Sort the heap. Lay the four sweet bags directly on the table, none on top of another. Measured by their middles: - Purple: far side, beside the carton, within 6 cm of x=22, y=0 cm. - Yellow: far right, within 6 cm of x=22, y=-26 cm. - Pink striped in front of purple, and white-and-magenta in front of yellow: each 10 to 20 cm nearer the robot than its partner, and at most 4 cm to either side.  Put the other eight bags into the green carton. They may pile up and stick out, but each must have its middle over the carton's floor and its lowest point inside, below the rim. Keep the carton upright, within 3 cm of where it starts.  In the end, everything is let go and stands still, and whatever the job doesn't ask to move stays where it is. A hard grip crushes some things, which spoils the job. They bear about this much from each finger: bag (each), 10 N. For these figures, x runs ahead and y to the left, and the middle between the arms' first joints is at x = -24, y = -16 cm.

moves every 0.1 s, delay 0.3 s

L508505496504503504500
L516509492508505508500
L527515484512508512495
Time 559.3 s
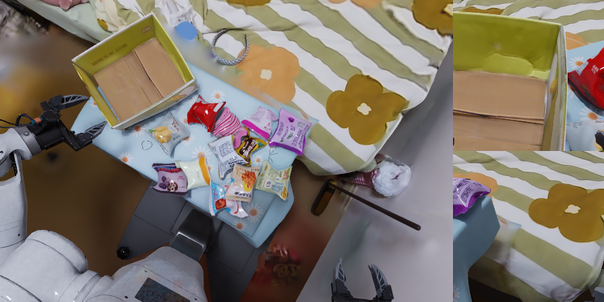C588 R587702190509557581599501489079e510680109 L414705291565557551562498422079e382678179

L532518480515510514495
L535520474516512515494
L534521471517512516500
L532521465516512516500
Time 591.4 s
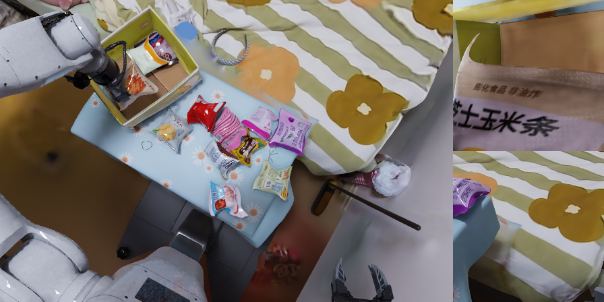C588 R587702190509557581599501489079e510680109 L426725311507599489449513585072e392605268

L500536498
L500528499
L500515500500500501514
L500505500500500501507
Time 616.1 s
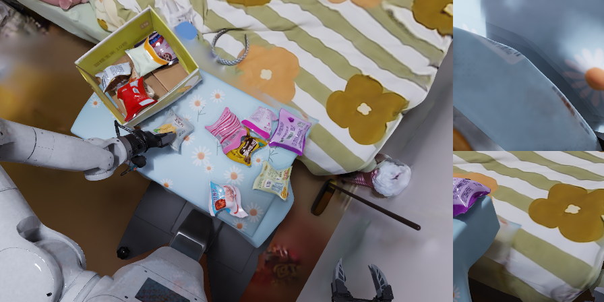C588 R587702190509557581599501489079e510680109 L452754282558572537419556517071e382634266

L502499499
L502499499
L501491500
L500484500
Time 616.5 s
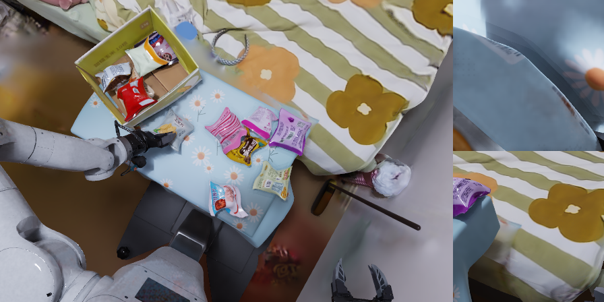C588 R587702190509557581599501489079e510680109 L452754282558573537419556517071e382633265

L500475501
L500470501
L501464502
L504473502e473493471
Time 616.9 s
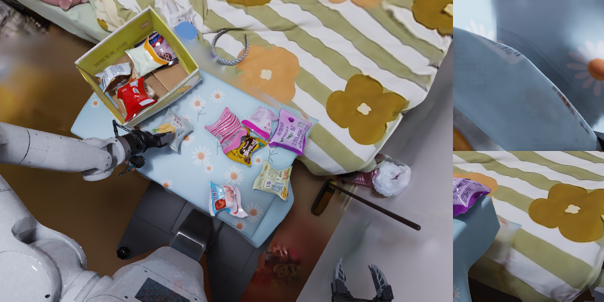C588 R587702190509557581599501489079e510680109 L451749282557573537418555517071e377630262

L506469502e490481487
L504478502
L503488502
L502497500
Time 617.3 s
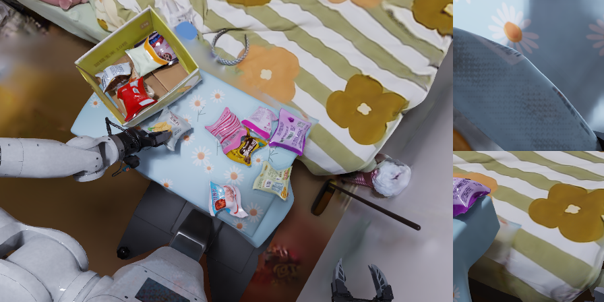C588 R587702190509557581599501489079e510680109 L451738282557573537418556516071e369625254

L502498499
L502498500
L502498500
L502498500
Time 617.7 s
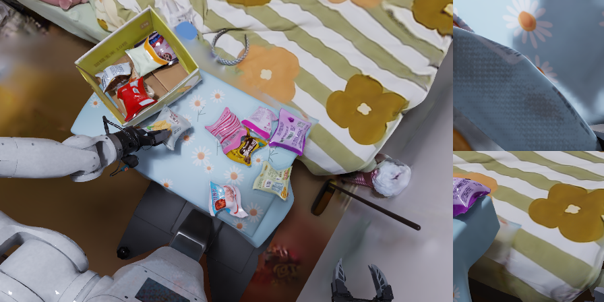C588 R587702190509557581599501489079e510680109 L451736282558573537419556517071e370622254

hold
hold
hold
hold
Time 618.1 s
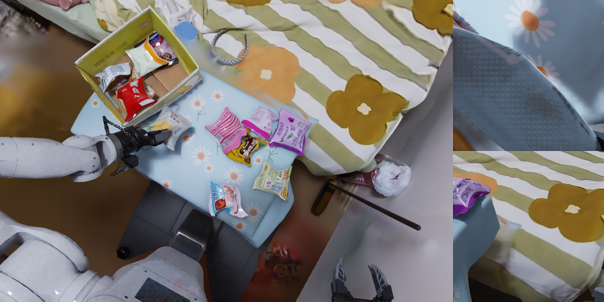C588 R587702190509557581599501489079e510680109 L451735282558573537419556517071e371619255

L500486500
L500472500
L500456500
L500448499
L500443505501505504500e538423487
L500442510500509507500e543422476
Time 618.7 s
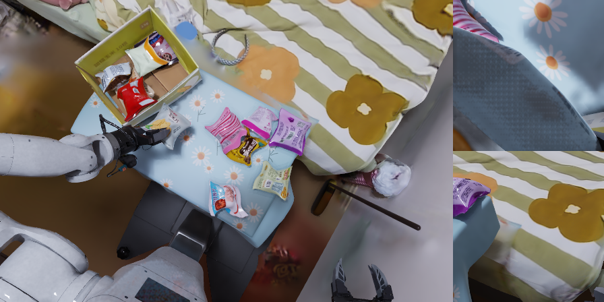C588 R587702190509557581599501489079e510680109 L451725282558573537419556516071e377606255

L501459519501515512500
L501476524501519515500
L503486529502521516500
L503490530502521516500
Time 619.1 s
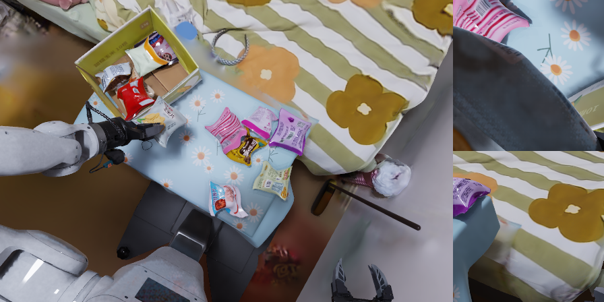C588 R587702190509557581599501489079e510680109 L451707284556577530417551523071e389583252

L502493529501521517500
L503492530500521517500
L504491533500521516500
L503492535501521516500
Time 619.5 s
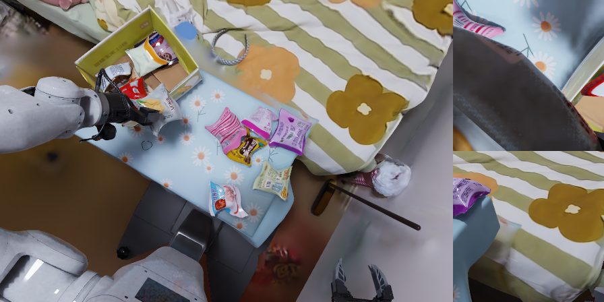C588 R587702190509557581599501489079e510680109 L451701294543589516418532547071e402574250

L503491539501521516500
L504490541500521516500
L504491551500520516500
L505493558500519515500
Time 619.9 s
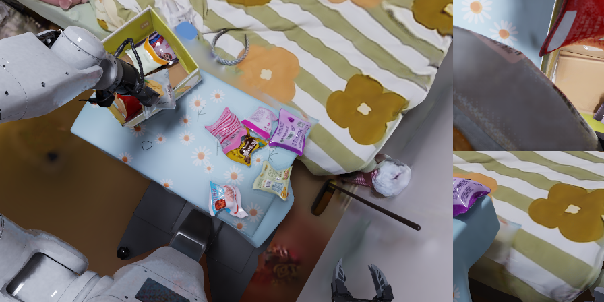C588 R587702190509557581599501489079e510680109 L451698306524597504431514571071e416574255

L505517547501512510500
L504540532501507506500
L499554512499503503500
L500554504e499536520
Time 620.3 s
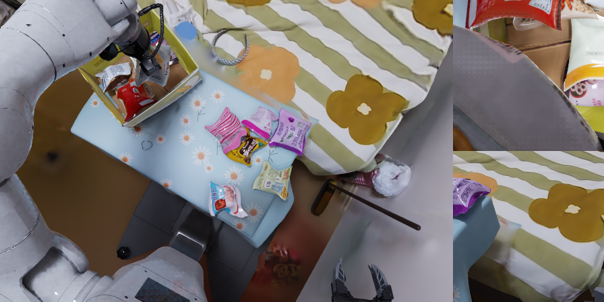C588 R587702190509557581599501489079e510680109 L453695328503600501452501588071e431585265

L499554498e496535517
L501554497
L501550498
L500546498
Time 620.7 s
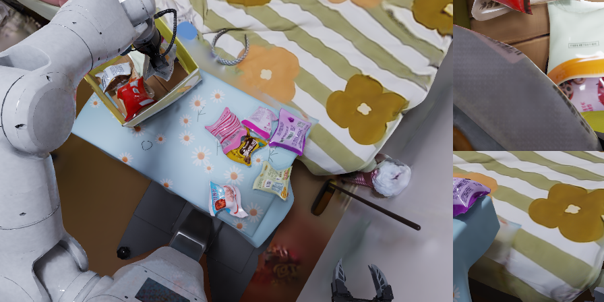C588 R587702190509557581599501489079e510680109 L452716331500600501454499589071e435599273

L499536499
L500528499
L500515500500500500514
L500506500500500500508
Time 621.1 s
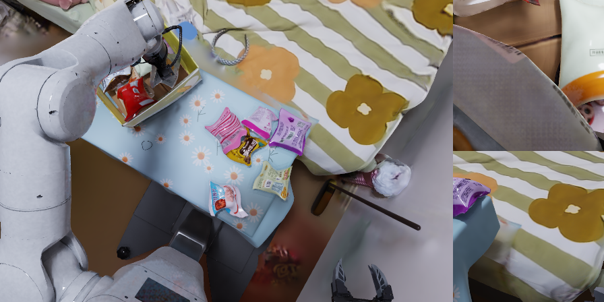C588 R587702190509557581599501489079e510680109 L453734331500600500454500589071e436611277

L501501501500500500505
hold
hold
hold
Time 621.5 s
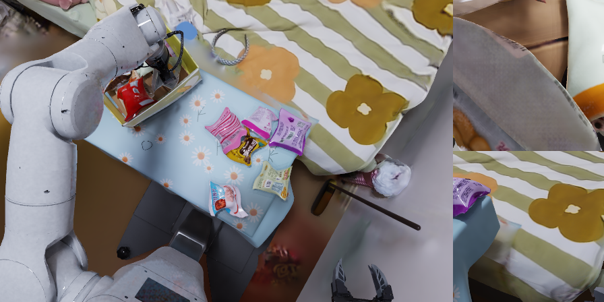C588 R587702190509557581599501489079e510680109 L453737331500600500454500589078e437615277

hold
hold
hold
hold
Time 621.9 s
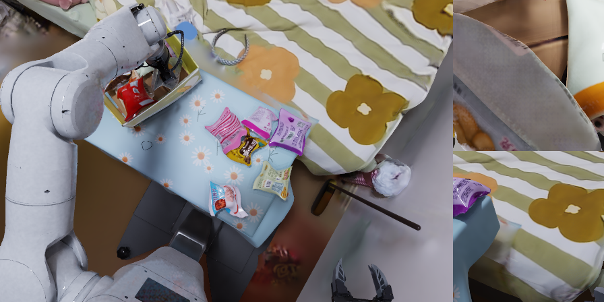C588 R587702190509557581599501489079e510680109 L453737331500600500454500589078e437615277

L500485500
L500471500
L500455501
L500450499
L511465476502503502500
L521484453504506503500
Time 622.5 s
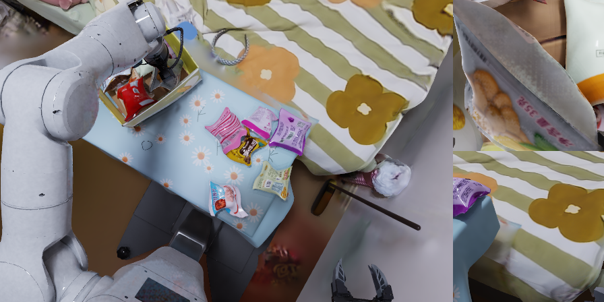C588 R587702190509557581599501489079e510680109 L453728330500600499454501589078e436607275

L528498434502508503500e500468484
L528501435502508503500e501476486
L530504435501507502500
L529505436502508503500
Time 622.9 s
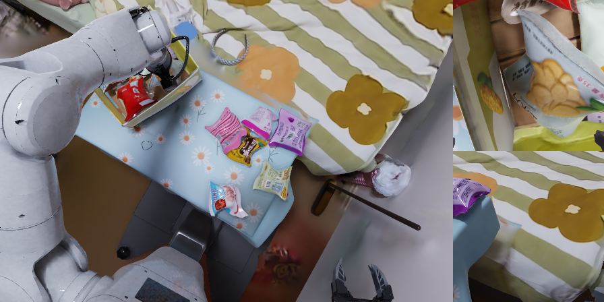C588 R587702190509557581599501489079e510680109 L459720316495600505461494592078e438594270

L527507437502508503500
L527509437502508503500
L526509437502508503500
L526509436502508503500e528506491
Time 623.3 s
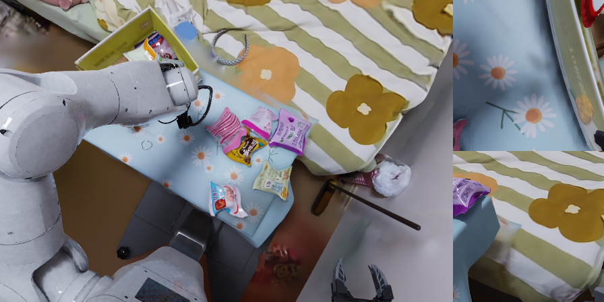C588 R587702190509557581599501489079e510680109 L471722291492599509470489595078e444588265

L525510436502508504500e530511491
L527511435502508504500
L527511436502508503500
L526511437502508503500
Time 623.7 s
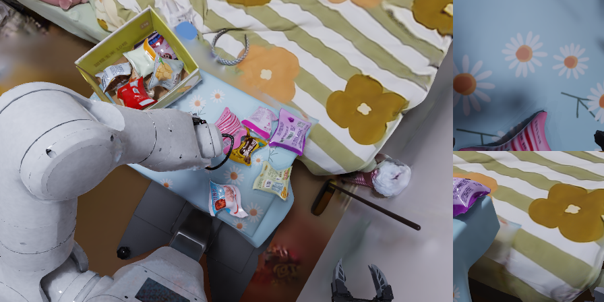C588 R587702190509557581599501489079e510680109 L481726267488598515480483596078e457589259

L526510437502508504500e533528487
L529510437502509503500e530535491
L529511434501508503500
L527511435502507503500
